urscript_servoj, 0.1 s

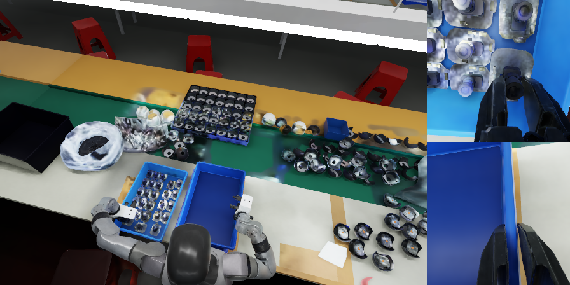R joints -14 -41 -5 -37 108 51 -75, 284 -184 134, 75 -3 -66, -17 -98 -14, 11. L joints -61 87 -89 50 -25 -49 -67, 209 353 64, -4 -18 -98, -99 15 1, 15. Camera -130 -46 1120, 62 0 -79, 5 -100 3
servoj([-0.2428, -0.7100, -0.0884, -0.6396, 1.8791, 0.8860, -1.3153]) # right
rq_move(222) # right
servoj([-1.0594, 1.5121, -1.5552, 0.8764, -0.4348, -0.8489, -1.1742]) # left
rq_move(207) # left

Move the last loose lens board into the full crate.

servoj([-0.2699, -0.6919, -0.0433, -0.6520, 1.8653, 0.8554, -1.3390]) # right
rq_move(255) # right
servoj([-1.0351, 1.4931, -1.5593, 0.9257, -0.4379, -0.8651, -1.1536]) # left
rq_move(255) # left
